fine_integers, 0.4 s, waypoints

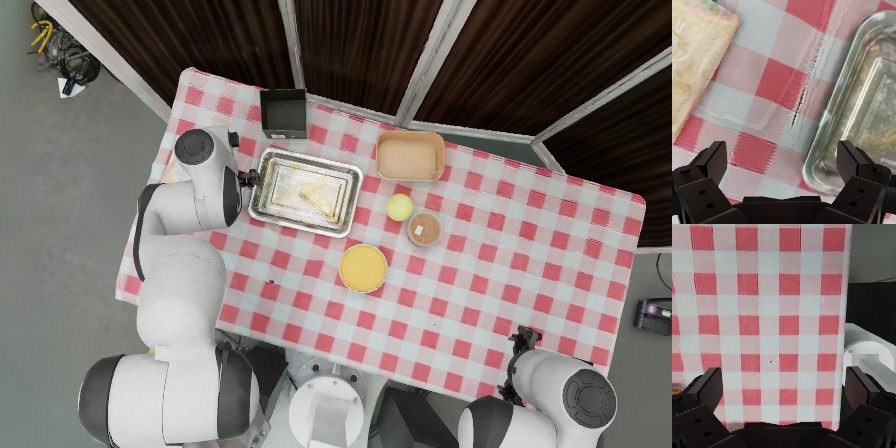R 325 -245 292, -1 -2 -100, -100 -2 1, 85. L 520 402 83, -3 -2 -100, 38 -93 1, 76. Camera 379 113 1309, 10 3 -99, 29 -96 0
32476,-24539,29161,22251,-21852,43,8493,52026,40191,8302,30651,6037,-500,7622

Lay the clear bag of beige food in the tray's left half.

32471,-24538,29156,22250,-21851,41,8496,51869,44527,7794,26080,15996,-1413,7615
